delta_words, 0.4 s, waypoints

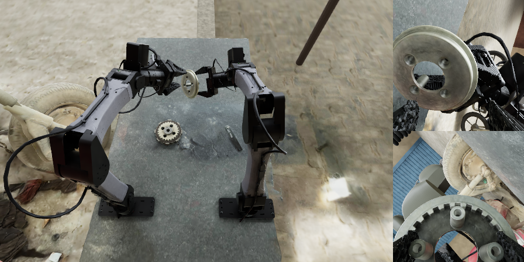R -15 662 562, -94 32 10, 14 65 -75, 67. L -60 597 534, 72 53 45, 44 -85 29, 59. Camera 842, 0 88 47, 100 0 0

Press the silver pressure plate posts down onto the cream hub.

R up 2 near 4 tipaway 0 close 15 L right 2 up 2 away 2 tipaway 0 close 1
